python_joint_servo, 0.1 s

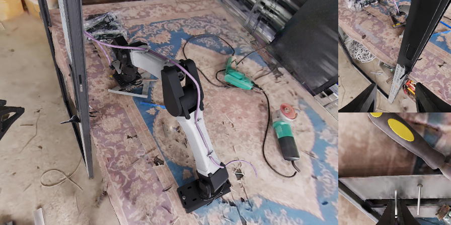R joints 15 144 121 -54 -1 -4, 518 -108 27, 21 7 -98, 33 -94 0, 2. L joints 12 68 67 -49 42 38, 310 198 297, 60 -56 -57, -68 -74 2, 38. Camera 22 23 675, 40 -36 -84, -38 -90 20
right.servo_j([0.264, 2.521, 2.113, -0.942, -0.015, -0.073])
right.gripper.move(0.002)
left.servo_j([0.202, 1.183, 1.163, -0.859, 0.734, 0.661])
left.gripper.move(0.038)

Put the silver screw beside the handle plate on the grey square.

right.servo_j([0.263, 2.523, 2.117, -0.944, -0.002, -0.069])
right.gripper.move(0.000)
